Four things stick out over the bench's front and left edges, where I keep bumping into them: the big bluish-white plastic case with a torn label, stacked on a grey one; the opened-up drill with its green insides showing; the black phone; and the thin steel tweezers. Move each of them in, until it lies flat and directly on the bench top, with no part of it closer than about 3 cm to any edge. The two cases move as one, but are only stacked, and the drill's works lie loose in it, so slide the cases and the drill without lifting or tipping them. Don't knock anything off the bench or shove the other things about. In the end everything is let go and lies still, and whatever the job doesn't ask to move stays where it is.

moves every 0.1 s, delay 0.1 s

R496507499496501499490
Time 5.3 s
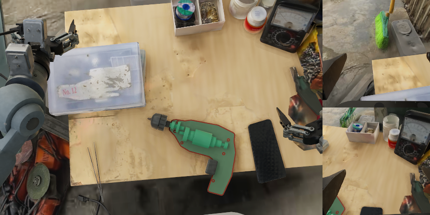C579 R575734300468555577593501537102e601682152 L437731347503556583600500496102e382700211

R492515498492502497490
R481530495483502494493
R474543491474504491500e581476574
R472550487470504490500e611447626
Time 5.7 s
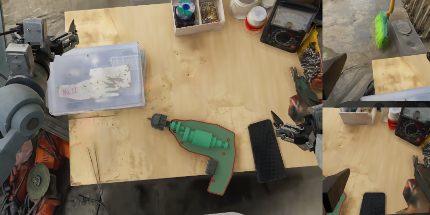C579 R572744299475569568595503532092e608684161 L437731347503556583600500496102e382700211

R478570473462504486500e602443670
R492584463456505482500e566469671
R511589459453505478500e533486663
R530578463458504477500e512485637
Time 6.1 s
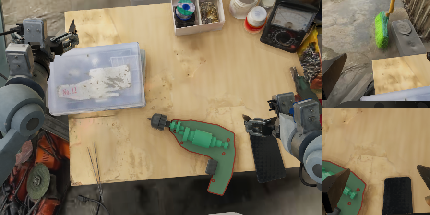C579 R559760295479588542596511525092e635676198 L437731347503556583600500496102e382700211

R543567469462504477500e500483615
R547551477470504479500e497482588
R546538485477504482500e495482567
R537522494486503487500e497485541
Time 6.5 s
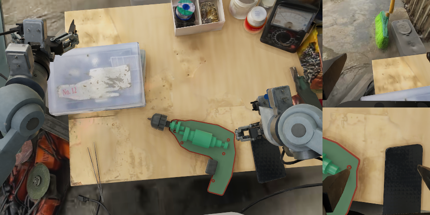C579 R561779285492599508598507520092e638675228 L437731347503556583600500496102e382700211

R523509502495502493500e499491518
R508502503
hold
hold
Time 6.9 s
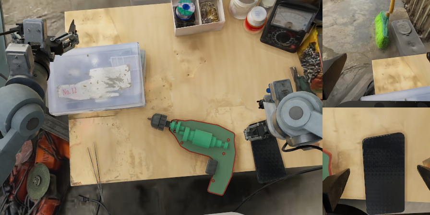C579 R569783284500600500598500518092e638672237 L437731347503556583600500496102e382700211

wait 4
R501507500
R501512500
R500514498
R499512497
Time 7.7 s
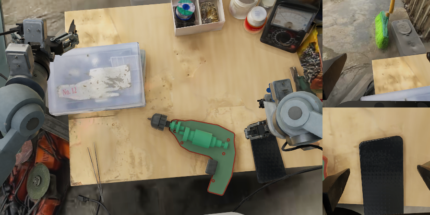C579 R570785285500600501598500518092e638673237 L437731347503556583600500496102e382700211

R499510498e499497507
R499509498e499495509
R501507500
R502507500
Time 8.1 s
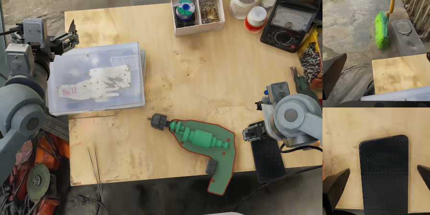C579 R569789285500600500598500518092e637673239 L437731347503556583600500496102e382700211

R500507500
R499505499
R498503498e500496506
R499501498e500495505
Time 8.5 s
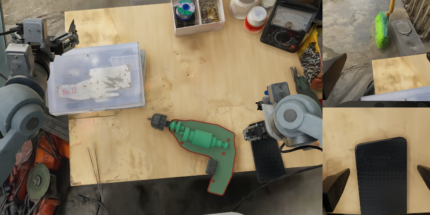C579 R570791285500600500598500518092e637674240 L437731347503556583600500496102e382700211

hold
hold
hold
hold
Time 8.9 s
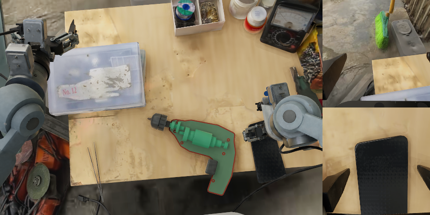C579 R570791285500600500598500518092e637673241 L437731347503556583600500496102e382700211

R499500500500499500468
R499500500500499500468
R499500500500499500476
R499500500500500500490
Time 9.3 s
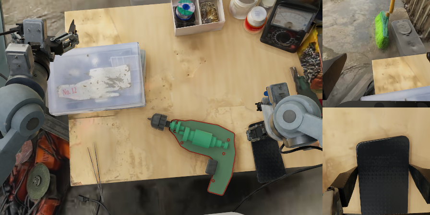C579 R570791285500600500598500518071e637673241 L437731347503556583600500496102e382700211

R499500500500500501490
R499500500500500501490
R498499505500499500490
R498497510
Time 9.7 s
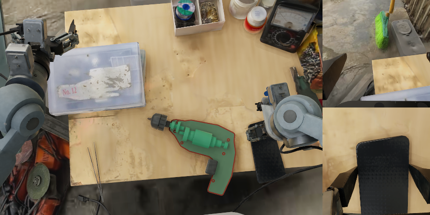C579 R569791285500600500598500519071e637672242 L437731347503556583600500496102e382700211

R494497523501496500490
R492498533501494500490
R491500540501493500490
R493500542500492499490
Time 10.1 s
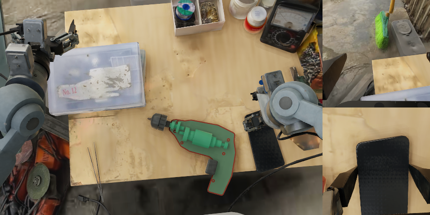C579 R567790294499600500597501525071e634672249 L437731347503556583600500496102e382700211

R495500542500493499490
R496499541501493499490
R499500533501494499490
R498501528501495499490
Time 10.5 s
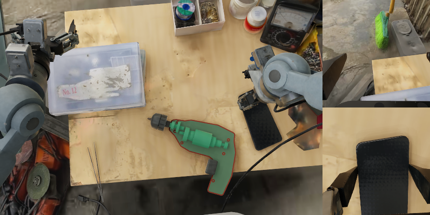C579 R564791308498600499594502534071e627663267 L437731347503556583600500496102e382700211

R500502519501497498490
R500501512
R500501505e493491509
R500500502e495492507
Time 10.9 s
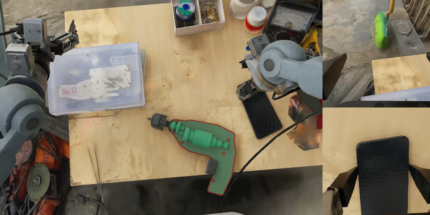C579 R564791315500600500593500538071e623659274 L437731347503556583600500496102e382700211

hold
hold
hold
hold
R499500500500500500518
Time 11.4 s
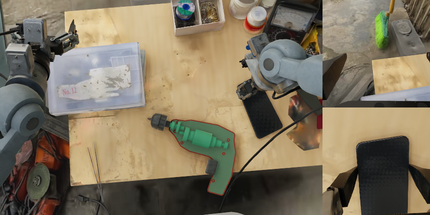C579 R564791315500600500593500538071e622658276 L437731347503556583600500496102e382700211

R499500500500500500518
R500500501500500500515
R500500501500500500505e492485510
R500493500e492478511
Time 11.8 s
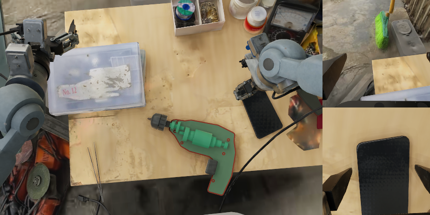C579 R563791315500600500593500537087e622657276 L437731347503556583600500496102e382700211

R502485501
R496475488500506500500
R491467475500513500500
R483468460500515501500e513484486
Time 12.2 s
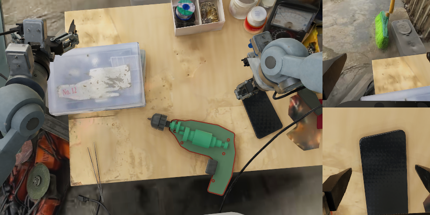C579 R563784312501600500595499531088e622650276 L437731347503556583600500496102e382700211

R478472452500516501500e511489488
R478481443499516500500
R477486442500516501500
R476491441500515501500
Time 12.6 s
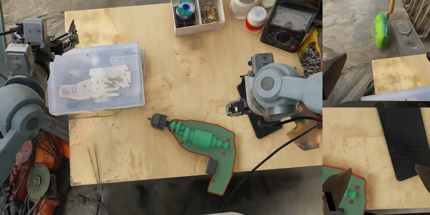C579 R555774295501600501600499505088e626647272 L437731347503556583600500496102e382700211

R477494439499516501500
R476498439498516501500e499528499
R476500438498516501500e496535501
R477503441498515501500
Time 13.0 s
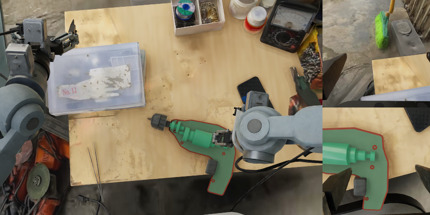C579 R546773274501600501598500480088e625654272 L437731347503556583600500496102e382700211

R478505444499514501500
R483507455499511500500
R487509460498509500500e490537499
R493508476499506500500e497530491
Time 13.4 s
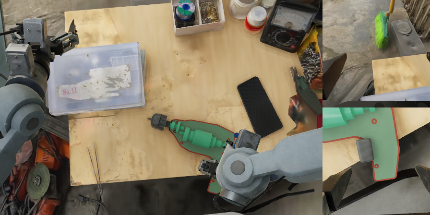C579 R537775255500600501592500461088e620666275 L437731347503556583600500496102e382700211

R495506482498504501500
R497503493
R498501497
hold
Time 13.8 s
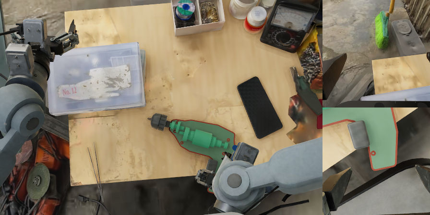C579 R536777250500600500590500457088e619674273 L437731347503556583600500496102e382700211

hold
R499510500500500500488
R499517500500500500488
R500519499500500499491
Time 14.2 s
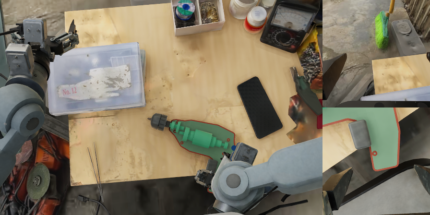C579 R535779250499600500590500457082e619675273 L437731347503556583600500496102e382700211

R501516498e503517488
R500513499e506517484
R502511498
R501509500
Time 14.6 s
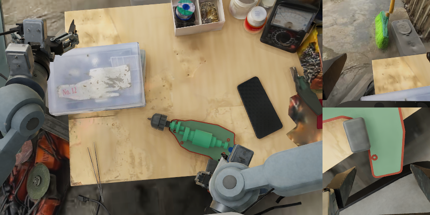C579 R535785249500600500590500457076e619680270 L437731347503556583600500496102e382700211

R501508500
R500507499e503508490
R500507499e504510488
R501507498
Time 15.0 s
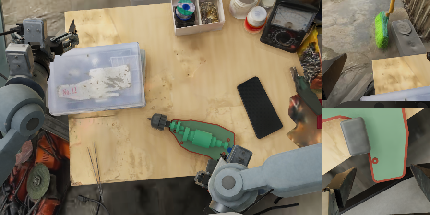C579 R535787250500600500590500457076e619683268 L437731347503556583600500496102e382700211

R501504500
hold
hold
hold
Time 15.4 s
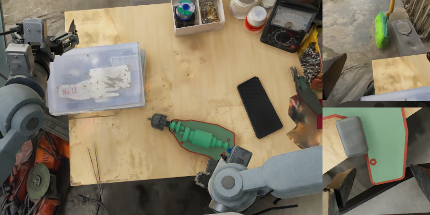C579 R535789249500600500590500457076e619684267 L437731347503556583600500496102e382700211

R500501500500500500460
R500501500500500500460
R500500500500500500464
R499500501501500501480
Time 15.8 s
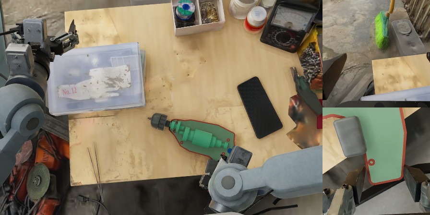C579 R535789249501600500590499457051e619684266 L437731347503556583600500496102e382700211

R499500501501500501480
R499500501500500501480
R503498507500495500490
R506497513500490500490
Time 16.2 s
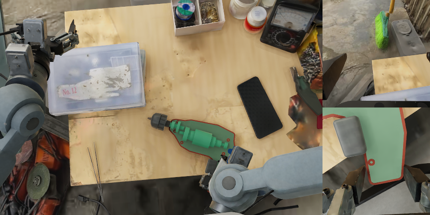C579 R536789249500600500591500458051e620683266 L437731347503556583600500496102e382700211

R510498520501486500490
R511499524501484501490
R512499527501483501490
R512499528502483501490e512484494
